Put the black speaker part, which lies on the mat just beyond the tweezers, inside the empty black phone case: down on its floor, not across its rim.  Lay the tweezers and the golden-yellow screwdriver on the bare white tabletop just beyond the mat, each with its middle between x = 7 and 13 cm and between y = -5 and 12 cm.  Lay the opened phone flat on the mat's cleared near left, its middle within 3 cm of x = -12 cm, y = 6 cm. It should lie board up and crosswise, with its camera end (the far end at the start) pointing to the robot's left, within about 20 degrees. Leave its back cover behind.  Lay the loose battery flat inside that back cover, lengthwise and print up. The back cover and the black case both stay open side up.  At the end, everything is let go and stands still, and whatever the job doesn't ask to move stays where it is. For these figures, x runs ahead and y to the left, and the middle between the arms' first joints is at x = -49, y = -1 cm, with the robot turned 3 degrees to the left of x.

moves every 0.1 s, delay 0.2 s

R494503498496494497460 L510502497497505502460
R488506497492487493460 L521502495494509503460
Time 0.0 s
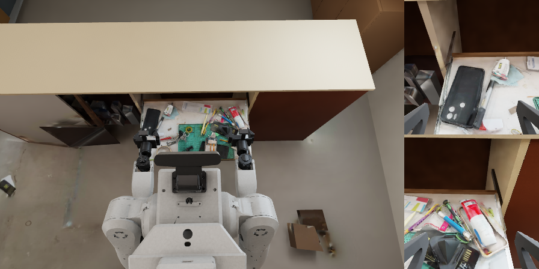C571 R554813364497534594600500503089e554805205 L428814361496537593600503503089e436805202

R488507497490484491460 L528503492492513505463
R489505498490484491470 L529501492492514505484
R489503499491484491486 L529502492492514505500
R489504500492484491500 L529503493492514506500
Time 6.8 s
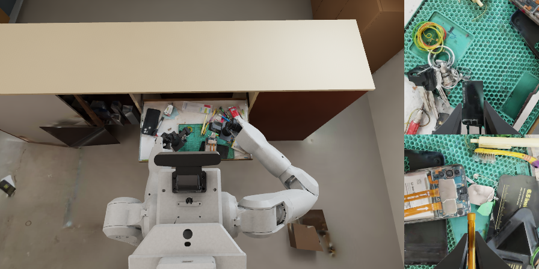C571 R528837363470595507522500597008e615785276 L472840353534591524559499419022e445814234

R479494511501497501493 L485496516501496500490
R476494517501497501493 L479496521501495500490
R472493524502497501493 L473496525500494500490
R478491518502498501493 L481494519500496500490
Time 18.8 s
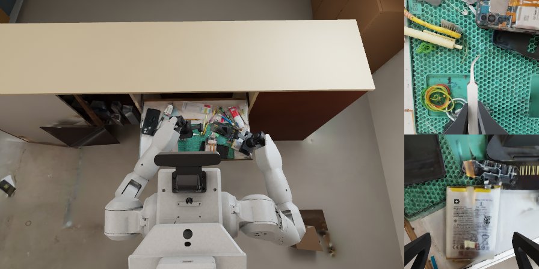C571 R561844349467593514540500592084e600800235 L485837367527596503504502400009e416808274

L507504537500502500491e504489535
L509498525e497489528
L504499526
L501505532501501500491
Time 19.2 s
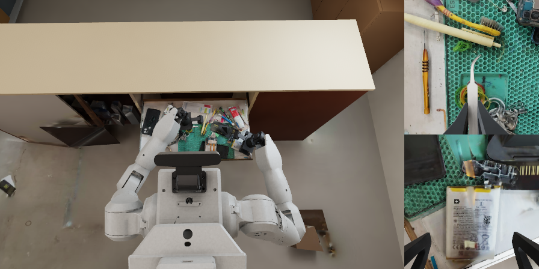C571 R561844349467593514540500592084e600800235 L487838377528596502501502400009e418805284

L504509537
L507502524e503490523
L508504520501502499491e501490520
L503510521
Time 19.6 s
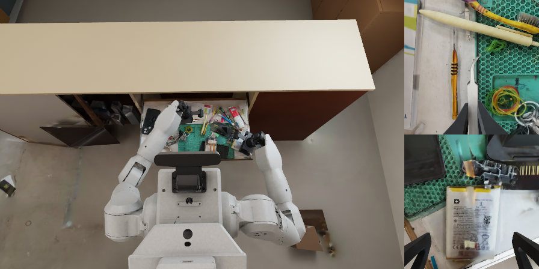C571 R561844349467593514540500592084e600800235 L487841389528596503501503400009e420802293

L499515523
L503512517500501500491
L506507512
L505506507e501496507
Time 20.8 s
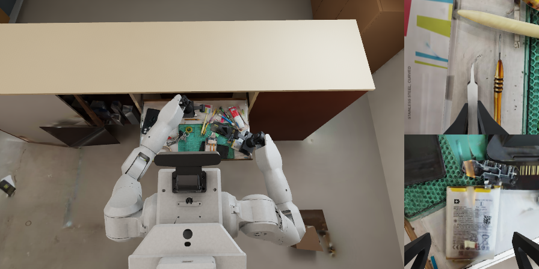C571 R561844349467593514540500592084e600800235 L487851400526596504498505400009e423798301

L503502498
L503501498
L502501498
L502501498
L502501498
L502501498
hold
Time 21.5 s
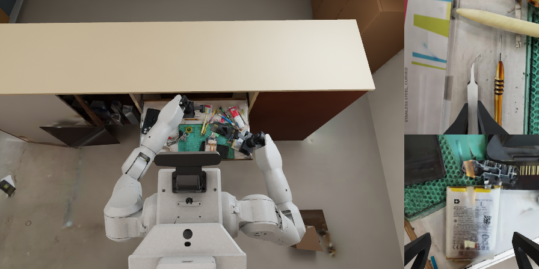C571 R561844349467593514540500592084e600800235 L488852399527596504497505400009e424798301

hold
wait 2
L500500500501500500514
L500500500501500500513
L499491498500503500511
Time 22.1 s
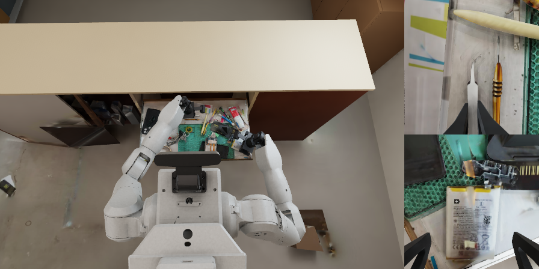C571 R561844349467593514540500592084e600800235 L488852399527596504498505400009e424798301

L500480498500506501500
L504475492501513501500
L504475489502517502500
L506480483502519502500
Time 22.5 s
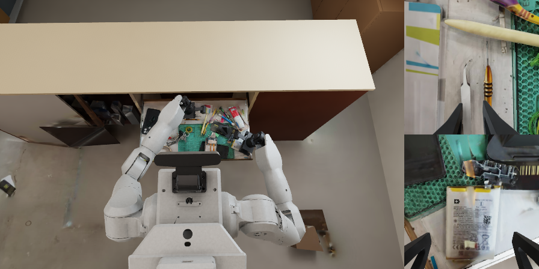C571 R561844349467593514540500592084e600800235 L489848397527596501491504400020e423798301

L508484480502519501500e480491508
L508486478501519501500e480490509
L504486481502518502500
L505486483503518502500
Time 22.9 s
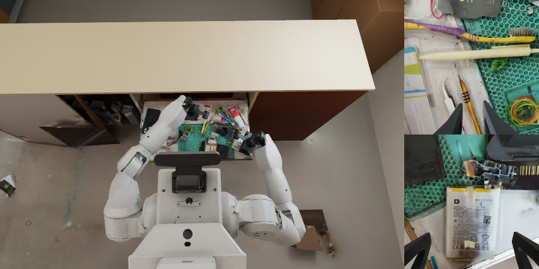C571 R561844349467593514540500592084e600800235 L494842388526597494464504407020e418796303

L508488479502519502500
L510490476501519502500e485487512
L510491476501519501500e483484515
L506488481503519502500
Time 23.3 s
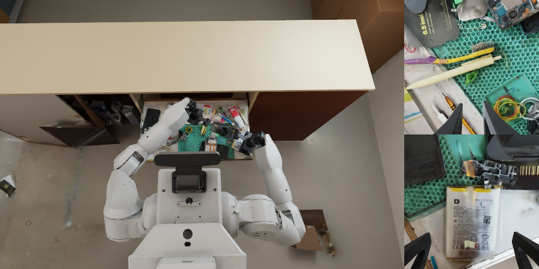C571 R561844349467593514540500592084e600800235 L498838379521597489441504420020e413793305

L505487485503517502500
L509490480502518502500
L511494475502519502500e491483517
L511495474501520501500e489479520
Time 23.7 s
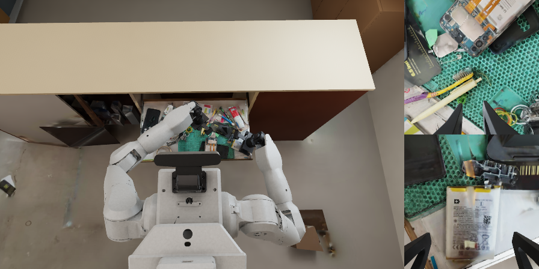C571 R561844349467593514540500592084e600800235 L502834368515598485420503441020e409788309

L509491479502520501500
L507489487503518501500
L509494481503518501500e499482518
L511499474502519502500e499479521
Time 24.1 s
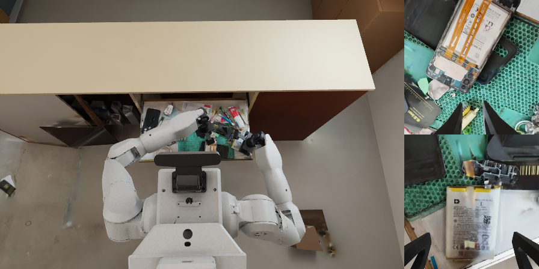C571 R561844349467593514540500592084e600800235 L507834358510598482407502463020e408784314

L511498476501520502500
L507493493502511500500
L508497494502509499500e502483516
L506504488501511501500e502480518
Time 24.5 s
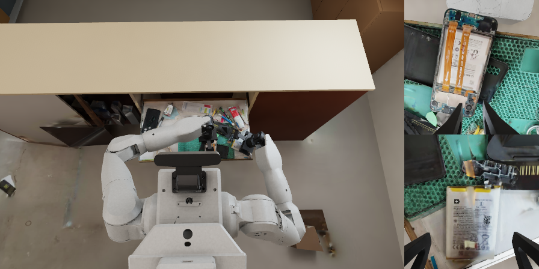C571 R561844349467593514540500592084e600800235 L511833348502598482401500489020e408778320

L503503491502512502500
L505498498502507500500
L505502498501504500500e503487511
L502506499501503500500e501486512
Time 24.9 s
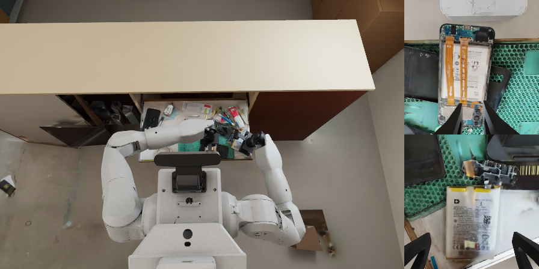C571 R561844349467593514540500592084e600800235 L513836344499598482400499501020e409774324

L500504503
L501502505501501499500
L501506502500502500500
L501507500500503500500
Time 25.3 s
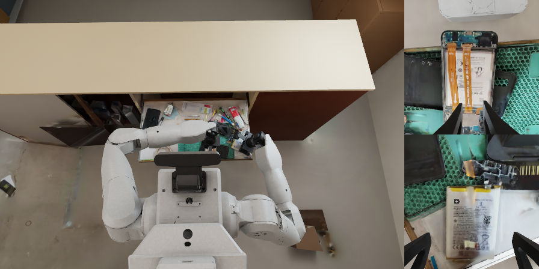C571 R561844349467593514540500592084e600800235 L514838342499598483400499505020e410772326

L501504500e502496504
Le501496504
L500499502
L501497503
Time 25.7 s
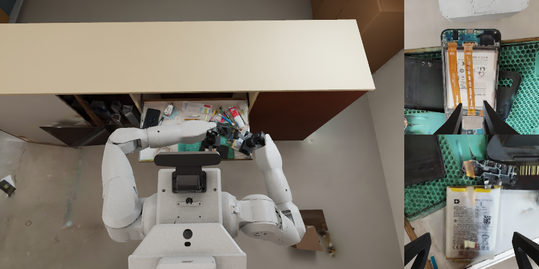C571 R561844349467593514540500592084e600800235 L513841342498598482400499508020e410771327

L501497503
L501498503
L501499502
hold
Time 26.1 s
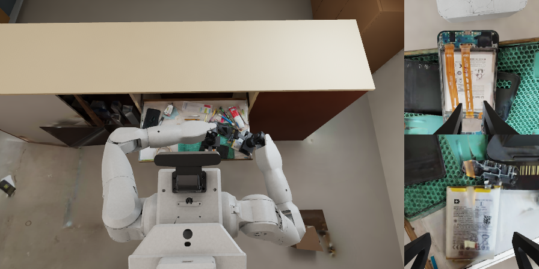C571 R561844349467593514540500592084e600800235 L514840342498598483400499508020e410771327

hold
hold
L501505500500499500540
L502511500500499500540
L502515499500500500540
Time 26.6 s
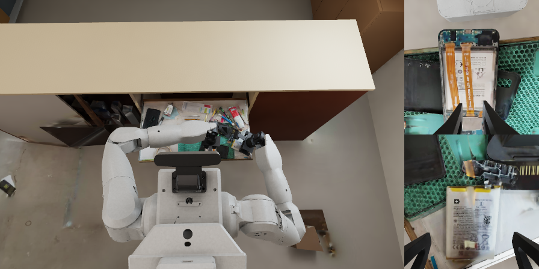C571 R561844349467593514540500592084e600800235 L514840343498599483400499508034e411771327

L502516498500500500536
L501514496499500500524
L500512496499500501510
L500510496
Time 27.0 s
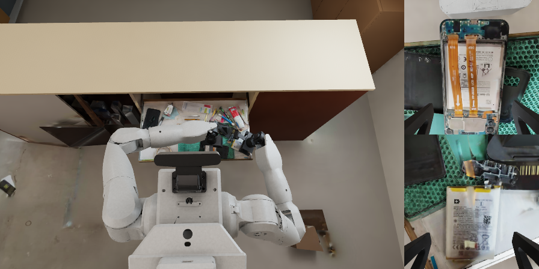C571 R561844349467593514540500592084e600800235 L515844344499599484400500506084e412772327

L501509497e502510492
L501510497e501511491
L499512494
L500508496
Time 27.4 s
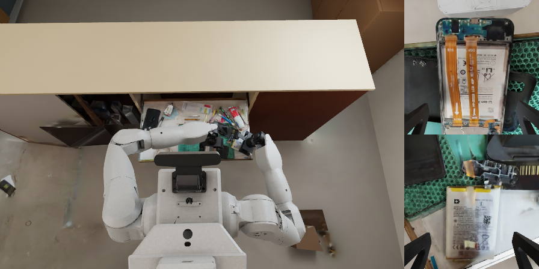C571 R561844349467593514540500592084e600800235 L515847344498599484400499506089e413774326

L500504498
L500502498
L500502498
L500502499
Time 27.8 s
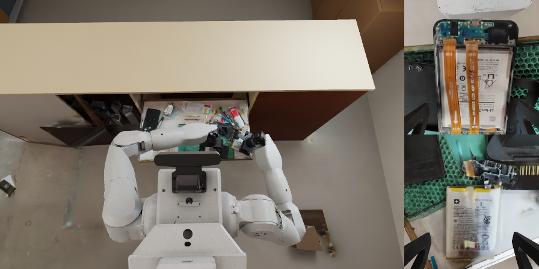C571 R561844349467593514540500592084e600800235 L515849343498599483400499506089e413776324

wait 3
L500501499500500500460
L500500499500500500460
L500500500500500500460
L500500500500500500460
L500500500500500500460
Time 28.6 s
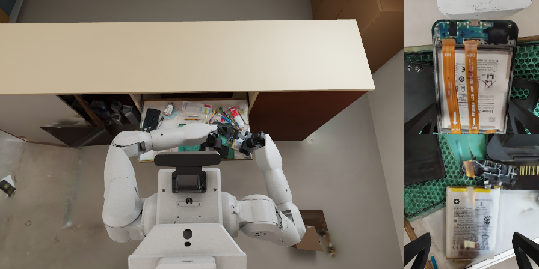C571 R561844349467593514540500592084e600800235 L515849343498599483400499506073e413776324

L500500500500500500460
L499491499500497500490
L498483500500494500490
L492483500500487500490
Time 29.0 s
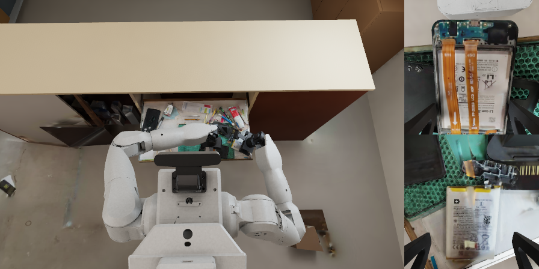C571 R561844349467593514540500592084e600800235 L515849343498599483400499506073e413776324

L487484502500482499490
L480489503500480500490
L477494500499480501490
L479495498499480501490e475496493
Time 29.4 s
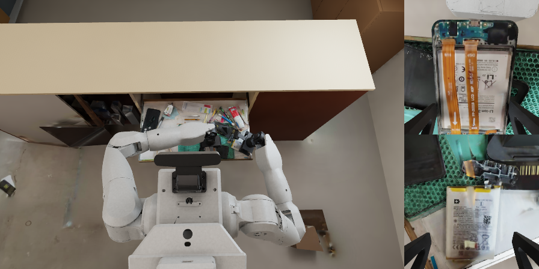C571 R561844349467593514540500592084e600800235 L513843343502599484401500487073e409776323

L480494499499481500490e476494494
L480493502500481500490
L479493504501480500490
L480495502500480500490
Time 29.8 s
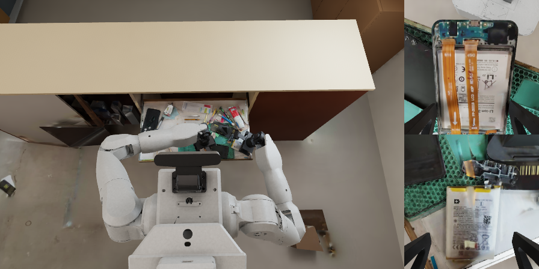C571 R561844349467593514540500592084e600800235 L506842342506599484408499460073e400775318

L479498498499480500490
L479499498499480500490
L479498499499480500490
L479498499499481500490
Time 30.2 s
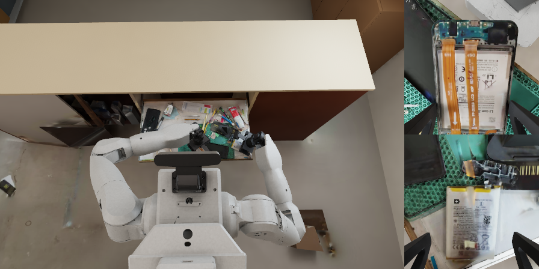C571 R561844349467593514540500592084e600800235 L498840343510599487423499436073e392776313

L479498499500481500490
L479500499500480500490
L479500498499480500490
L479501498499480500490
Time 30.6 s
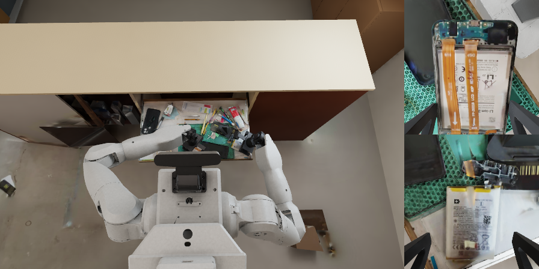C571 R561844349467593514540500592084e600800235 L491840343513599491444500417073e384776306

L479501498499480500490
L480503498499481500490
L480504497499481500490
L482506496499482500490e492514469
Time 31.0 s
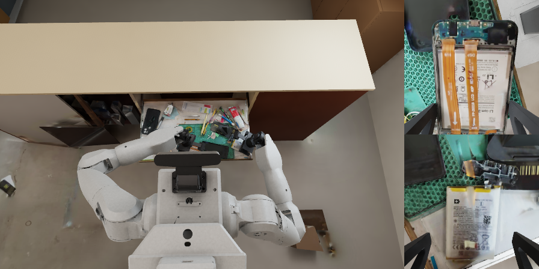C571 R561844349467593514540500592084e600800235 L483840343516599496473500404073e378779296

L484507496499484500490e500523462
L489509495499487500490
L495511492498491500490e513529462
L500512491498494499490e513524470
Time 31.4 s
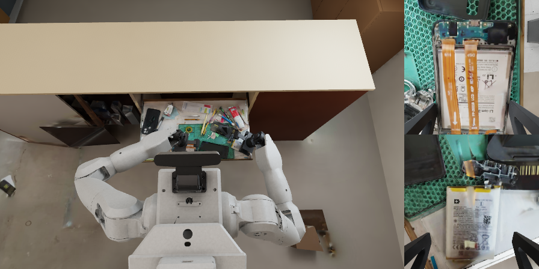C571 R561844349467593514540500592084e600800235 L476841344516599500492501400073e376783287

L502512492498496499490e511517478
L501511493498497499490
L500507499
L500503503501498500490
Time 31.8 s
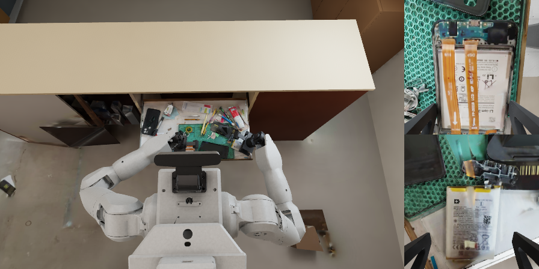C571 R561844349467593514540500592084e600800235 L476846341516599499500499400073e380791277

L500501502e507508492
L501498501e507507493
L503500498
L503499497
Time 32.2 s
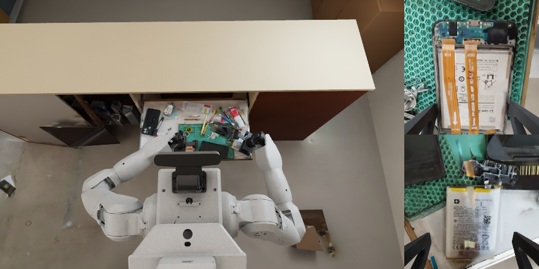C571 R561844349467593514540500592084e600800235 L475847343515599501503501400073e381792275

L502498499
L500498502
L500498502
L500499502
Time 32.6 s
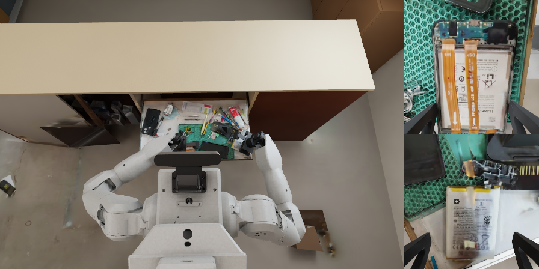C571 R561844349467593514540500592084e600800235 L475848341516599500502500400073e382793274

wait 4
R500507500500502500500 L500503499499501500490
R500513500 L500505498499502500490
R499515499499503500500 L501506498500503500490
R500511498 L501504498e509510488
R500507500 L501504498e512512485
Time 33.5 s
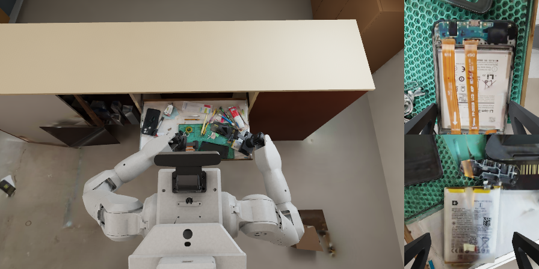C571 R561846349468593515542500591084e598800235 L475848342516599499500499400073e383794274

R500508500 L503507495
R500509500e490505498 L503509491
R500509500e489505498 L501506495
R497509499 L500505497e509508488
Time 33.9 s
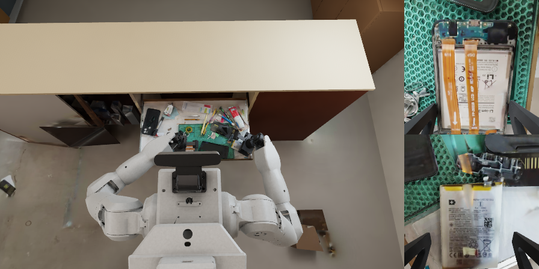C571 R562849349468594515543500590084e597801234 L475849343516599500499500400073e386797271

R500507500 L500504498e511510487
R501504500 L503505496
L503506491
L501503495
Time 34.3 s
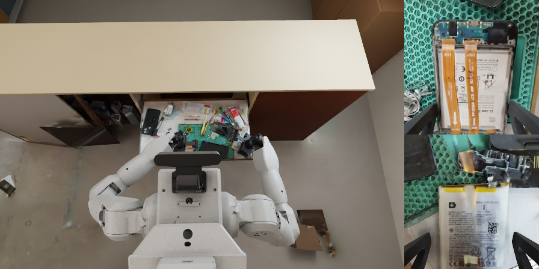C571 R561852349468594515543501590084e594803234 L475850343516599501500501400073e388799268

L500503496
L500502497
L500502498
hold
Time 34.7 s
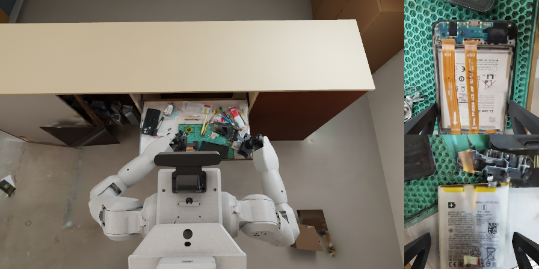C571 R561852349468594515543501590084e594803234 L476850342516599500499500400073e388799267

hold
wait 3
R501500500500500500460 L500500500500500500514
R501500500500500500460 L500500500500500500514
R501500500500500500460 L500500500500500500513
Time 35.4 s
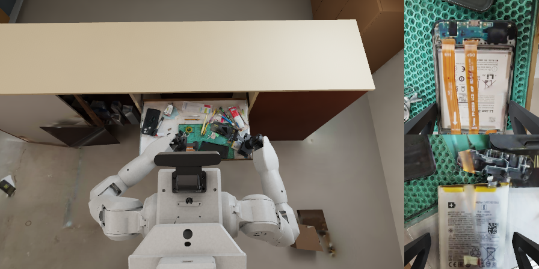C571 R561852349468593515543501590077e594803234 L476851342516599500499500400073e388799267

R501500500500501499460
R501500500500501499460
R500500500500500500460
hold
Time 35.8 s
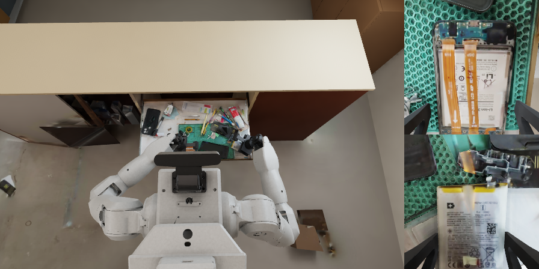C571 R561852349468593515543501590066e594803234 L476851342516599500499500400085e388799267

R499489500 L500490500
R498479500500499500490 L499480500
R481469498501495500490 L486470502
R466465497501492500490 L471467506
R459473496500492501490 L461475506e474485494
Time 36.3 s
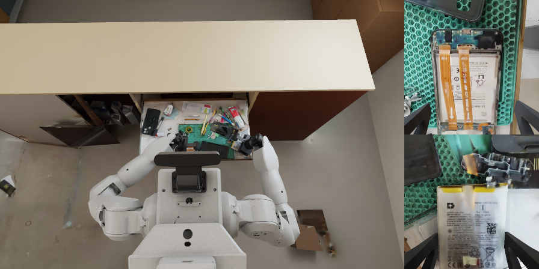C571 R560849348468594514543501590066e594802234 L477846340517598498498499400085e387798268

R462479499501493501490 L461483505e477487490
R467484500501495500490 L467490499
R466489498501495501490 L470495494
R462490498501494502490 L468494497
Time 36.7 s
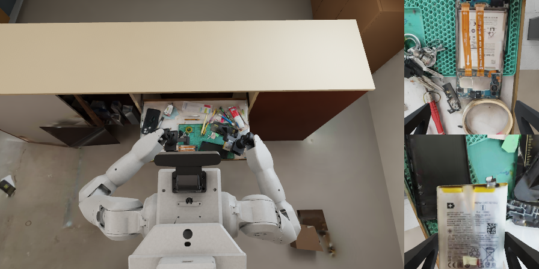C571 R544841345468594511534501594066e595803237 L462835344517599501500501400085e377792266

R464492498500494501490 L467493501
R465497498500494501490 L473496501
R472501500501495501490 L483499499
R477504500501497501490 L488500498
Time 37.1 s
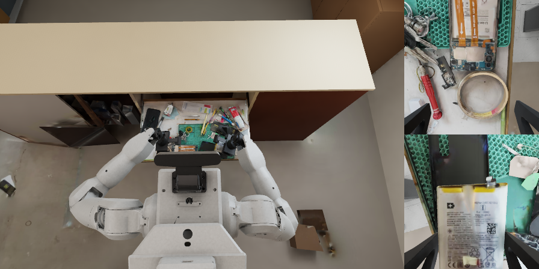C571 R533840343467594508527501596066e593804240 L451832343517599500499500400085e371788263

R481504499500497501490 L492499498e490491500
R484502499500497502490 L493500498e491491501
R491502501 L492499502
R495504502 L497499502
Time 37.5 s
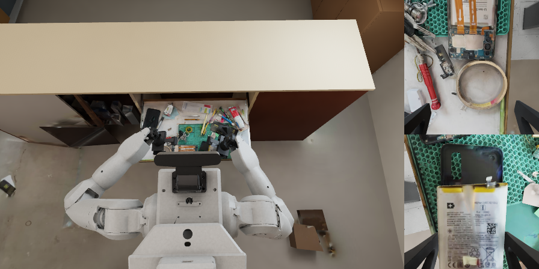C571 R524842342467594507522501597066e590805242 L448832342517598499499499400085e368785261

R497505501
R497505500
R497504499e491503498
R496504499500499501490e490504498
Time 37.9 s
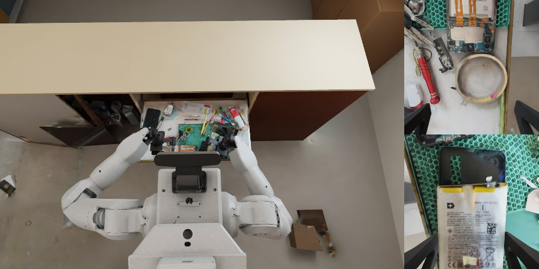C571 R523845343466594508522500598066e588806242 L446832342516599499499499400085e366784261

R495503499
R496500499
R498498499
R498497500
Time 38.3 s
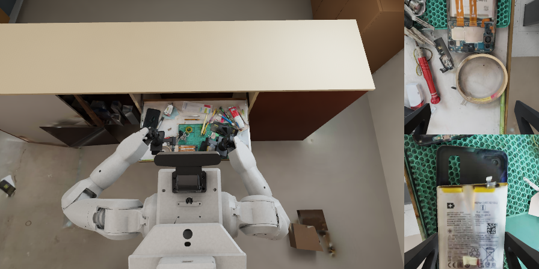C571 R523847343466594508521500598066e586807241 L446832342516599499499499400085e366784261

R498497500
R498497500
R498498500
R498498499
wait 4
